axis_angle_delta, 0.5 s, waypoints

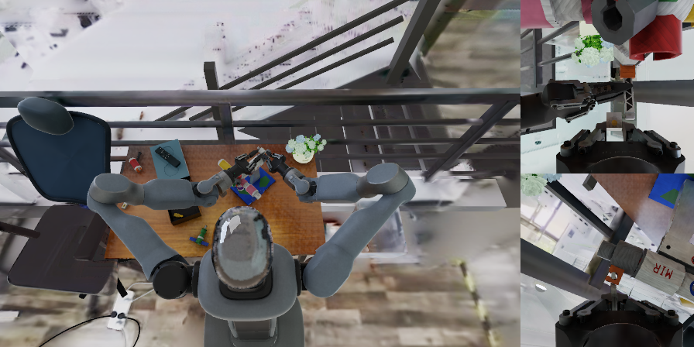R 581 -61 224, 78 59 -22, -61 65 -45, 7. L 544 -52 276, 67 -74 -6, 74 67 2, 22. Camera -157 -35 1370, 48 -1 -88, -2 -100 0

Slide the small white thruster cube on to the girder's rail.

right rotation: -0.80 -0.14 0.58 0.1; gripper: 0.0
left position: 0.3 0.3 0.0; rotation: -0.59 -0.09 -0.81 0.9; gripper: 0.0
